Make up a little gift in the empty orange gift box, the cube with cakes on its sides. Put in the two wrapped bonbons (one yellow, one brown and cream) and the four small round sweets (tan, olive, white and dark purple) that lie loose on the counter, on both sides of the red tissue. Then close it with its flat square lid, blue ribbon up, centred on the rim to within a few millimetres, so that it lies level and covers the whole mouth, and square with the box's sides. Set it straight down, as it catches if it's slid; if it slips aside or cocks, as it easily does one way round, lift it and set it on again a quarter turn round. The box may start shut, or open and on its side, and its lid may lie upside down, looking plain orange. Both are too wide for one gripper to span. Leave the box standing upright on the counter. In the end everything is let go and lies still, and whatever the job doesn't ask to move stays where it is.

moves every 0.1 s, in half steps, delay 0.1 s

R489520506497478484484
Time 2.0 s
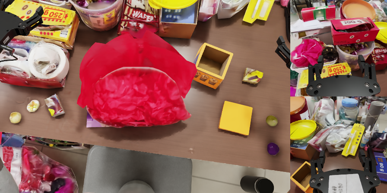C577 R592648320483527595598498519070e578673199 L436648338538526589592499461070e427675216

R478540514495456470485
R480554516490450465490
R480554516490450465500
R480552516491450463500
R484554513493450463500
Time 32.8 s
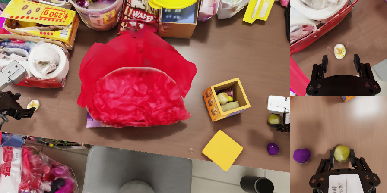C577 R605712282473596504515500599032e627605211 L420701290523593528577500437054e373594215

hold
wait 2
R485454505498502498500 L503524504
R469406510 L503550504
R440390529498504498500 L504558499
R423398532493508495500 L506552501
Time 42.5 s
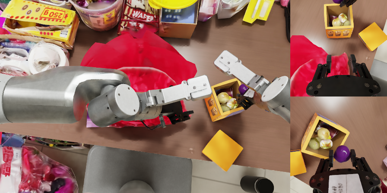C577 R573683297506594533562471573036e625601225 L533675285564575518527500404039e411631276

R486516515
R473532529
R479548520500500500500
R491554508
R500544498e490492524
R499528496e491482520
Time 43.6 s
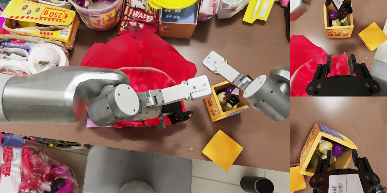C577 R570694301506594533562471572043e622600232 L533675285564575518527500404039e411631276

hold
R502462498503502506500
R501426496504504511500
R501434496514512534500
R503462491520518553500
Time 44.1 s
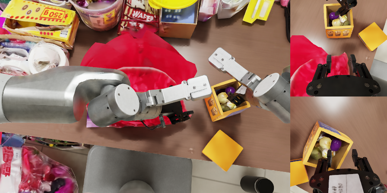C577 R569684301495593538568475569043e624601222 L533675285564575518527500404039e411631276

R512486475517520558500
R510494476519520558500
R509500472517522558500
R508504466512520557500
R506506466510520557500
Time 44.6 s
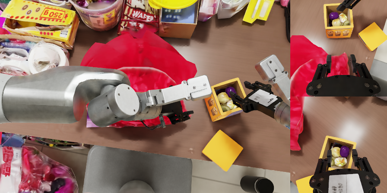C577 R569681295457571556583508555043e626607191 L533675285564575518527500404039e411631276

R504508465508522557500
R499510460506520558500
R494510454506520558500e496480487
R489512449502520558500e504472509
R481520438499516559500
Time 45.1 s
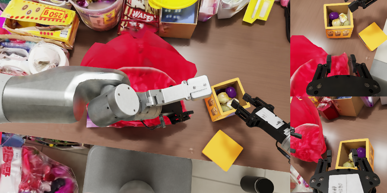C577 R567679287438534571576548543043e624607183 L533675285564575518527500404039e411631276

R471522430497516560500
R462524426494518558500
R452530417490520557500e521520618
R440540403486518555500
R433554390481522554500
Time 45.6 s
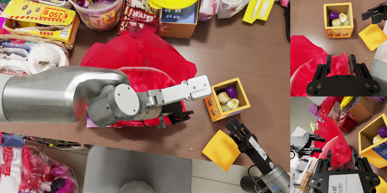C577 R559682270445501583547583530043e626612198 L533675285564575518527500404039e411631276

R430562385479526553500
R442574384479534551500e459642430
R461588387468552546500e445630353
R481570406482542538500e441598334
R523588400483552540500e418576283
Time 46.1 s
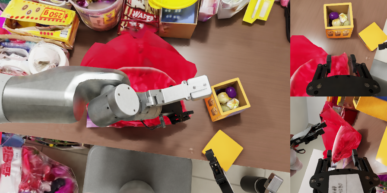C577 R548692254459496591524596515043e622632202 L533675285564575518527500404039e411631276

R562612393481560540500e382552241
R616620402479554532500e390516266
R666622409478544522500e403486302
R647594425481530509500e433472366
R600556445487518498500e462476428
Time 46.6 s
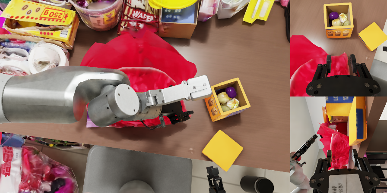C577 R558708243483496598499600504043e608642172 L533675285564575518527500404039e411631276

R534518476495506495500
hold
hold
hold
R499498516
R496500535
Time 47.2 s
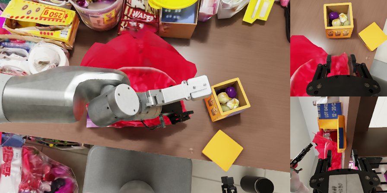C577 R566714238488501599501600499043e603640163 L533675285564575518527500404039e411631276

R495496540502500500495e485504486
R496494535502500500495e478502480
R504498520500504502489
R501498514500502502491
R497498509500500500464
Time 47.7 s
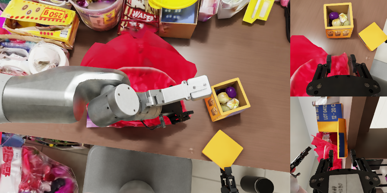C577 R566714245488501599501600499032e601640161 L533675285564575518527500404039e411631276

R499496506502500500468e490500492
R501498504500500500481e490500490
R502500500500502500484
R500498500500500500484
R498500500500500500484
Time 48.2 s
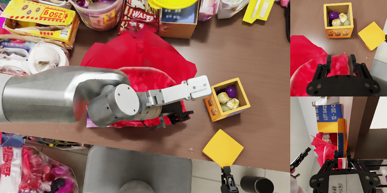C577 R566713246488500599501600500016e600640160 L533675285564575518527500404039e411631276

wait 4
R500492500
R500484500
R500466502
R503452504e509460480
R502466502e501472482
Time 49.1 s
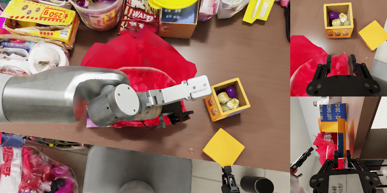C577 R565707247488500599501600500016e601637160 L533675285564575518527500404039e411631276

R504488497
hold
hold
hold
R512448512518506476490
R524398522536512453490
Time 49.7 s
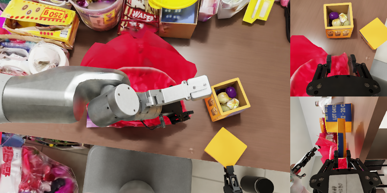C577 R567702247490496599509600505016e602633158 L533675285564575518527500404039e411631276

R525390548530508440490
R521406569516504432490e525460504
R517418580511500429490e536462520
R518434578508502430490
R511450573508498430490
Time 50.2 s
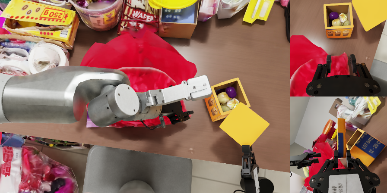C577 R573680264488487598566573518016e607627160 L533675285564575518527500404039e411631276

R506458568510496429490e525484524
R505468562513498428490e482506479
R518476556515504426490
R519482549519504427490
R516484544522502431490e452548468
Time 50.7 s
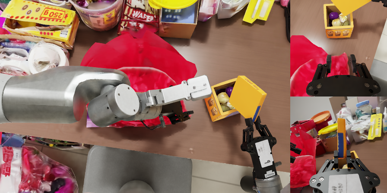C577 R573672279476488596596514525016e609627162 L533675285564575518527500404039e411631276

R519494535522502433490e446554471
R522494531524504433490
R521502525526502432490
R518504521529500434490
R517510515529498434490
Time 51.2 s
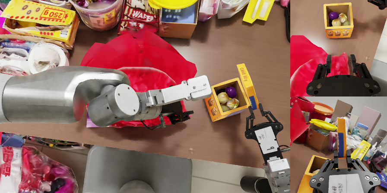C577 R575672285467485593586454523016e599639158 L533675285564575518527500404039e411631276

R516510509529494436490
R517516505529490438490
R517520503529486438490e475552529
R514522499530478440490
R514522498528472442490
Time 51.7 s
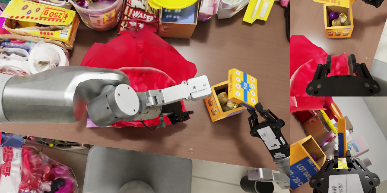C577 R575678284443488581535407510016e593651164 L533675285564575518527500404039e411631276

R516524497525468445490e543510557
R511522496523462447490e584472558
R506516497510474468490
R505504503503494491490
hold
